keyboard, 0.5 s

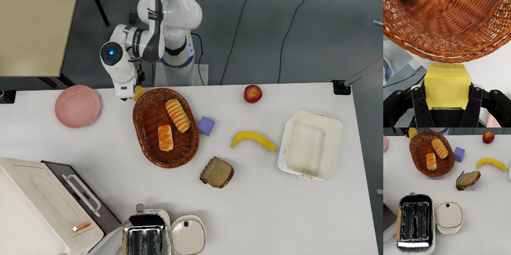R -246 1086 389, -1 100 1, -65 0 -76, 63. Camera 1150, 0 98 21, 100 0 0

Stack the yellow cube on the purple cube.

> d66 r75 s35 e10 x41
